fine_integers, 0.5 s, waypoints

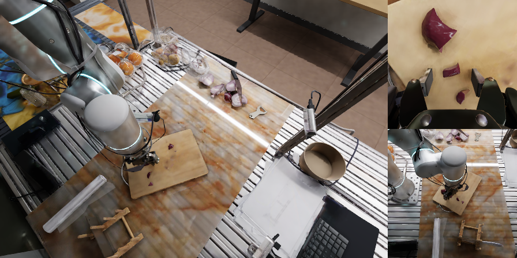R 352 -53 31, -3 0 -100, 73 69 -2, 59. Camera 658 -83 790, -31 34 -89, 75 67 0
35159,-5322,3139,-12341,-28569,159,5869

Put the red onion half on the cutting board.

35129,-5300,5125,-12382,-28593,111,9541
